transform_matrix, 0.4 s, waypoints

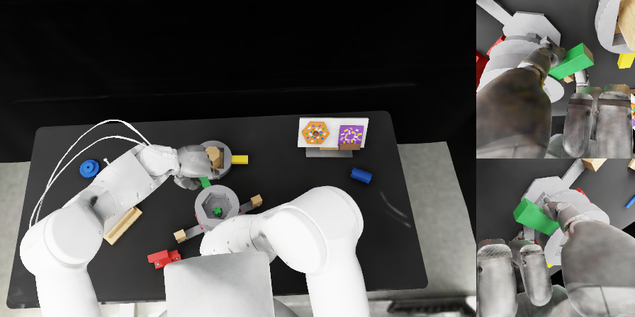R 349 -26 120, 1 28 -96, -33 91 26, 21, tips -53 -77 196, -50 -106 196, -30 -76 98, -10 -80 91, 9 -86 81. L 514 36 119, 4 -8 -100, 46 -88 9, 20, tips -44 82 191, -44 111 192, -25 80 97, -5 82 92, 13 87 82. Camera 69 -34 1240, 41 -3 -91, -10 -99 -2
right matrix: -0.944 -0.329 0.011 0.349 -0.313 0.907 0.283 -0.026 -0.104 0.264 -0.959 0.120; gripper: 0.021; thumb: -0.053 -0.077 0.196; index: -0.050 -0.106 0.196; middle: -0.030 -0.076 0.098; ring: -0.010 -0.080 0.091; little: 0.009 -0.086 0.081
left matrix: 0.885 0.464 0.043 0.514 0.466 -0.881 -0.078 0.036 0.001 0.089 -0.996 0.119; gripper: 0.020; thumb: -0.044 0.082 0.191; index: -0.044 0.111 0.192; middle: -0.025 0.080 0.097; ring: -0.005 0.082 0.092; little: 0.013 0.087 0.082

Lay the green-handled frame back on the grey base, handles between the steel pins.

right matrix: -0.946 -0.325 0.012 0.345 -0.308 0.908 0.284 -0.024 -0.103 0.265 -0.959 0.119; gripper: 0.000; thumb: -0.054 -0.077 0.196
left matrix: 0.888 0.458 0.043 0.511 0.460 -0.884 -0.079 0.035 0.002 0.090 -0.996 0.118; gripper: 0.000; thumb: -0.044 0.081 0.191; index: -0.044 0.110 0.192
